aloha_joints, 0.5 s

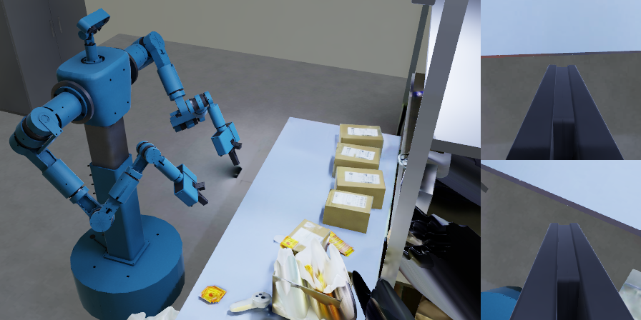R joints 134 -89 48 103 25 -99 -149, 523 -177 135, 48 33 -82, 43 -90 -11, 0. L joints -125 -110 141 -93 1 112 -52, 557 90 152, 41 -7 -91, -6 -100 5, 0. Torso joints 201. Base. Camera 1136 -1517 1330, -27 78 -56, 94 33 0
[-2.179, -1.912, 2.469, -1.630, 0.022, 1.950, -0.903, 0.00, 2.344, -1.549, 0.834, 1.806, 0.428, -1.722, -2.605, 0.00, 0.201, 0.000, 0.000, 0.000]

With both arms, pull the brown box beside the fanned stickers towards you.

[-2.263, -1.967, 2.588, -1.456, -0.006, 1.813, -1.024, 0.00, 2.541, -1.615, 0.802, 1.569, 0.631, -1.707, -2.626, 0.00, 0.201, 0.000, 0.000, 0.001]
